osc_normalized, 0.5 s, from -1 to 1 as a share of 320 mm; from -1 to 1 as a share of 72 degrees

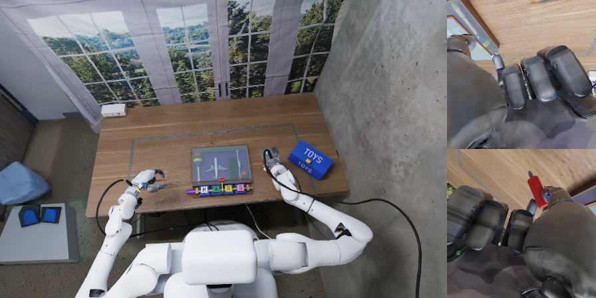R 525 -234 135, 21 -17 -96, -98 -1 -21, 13, tips -40 -155 238, -39 -175 238, -15 -141 140, 8 -146 132, 23 -149 128. L 386 285 190, 15 -40 -91, 94 35 1, 32, tips -63 140 232, -62 178 231, -27 144 136, -6 144 133, 13 147 129. Camera -112 -8 1353, 51 0 -86, 0 -100 0

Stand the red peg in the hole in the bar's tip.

[-0.154, 0.101, 0.000, 0.372, -0.058, -0.205, 1.00, 0.000, 0.000, 0.000, 0.000, 0.000, 0.000, 0.000, 0.000, 0.000, 0.000, 0.000, 0.000, 0.000, 0.000, 0.000, 0.000, 0.000, 0.000, 0.000, 0.000, 0.000, 0.26, 0.000, 0.000, 0.000, 0.000, 0.000, 0.000, 0.000, 0.000, 0.000, 0.000, 0.000, 0.000, 0.000, 0.000, 0.000]
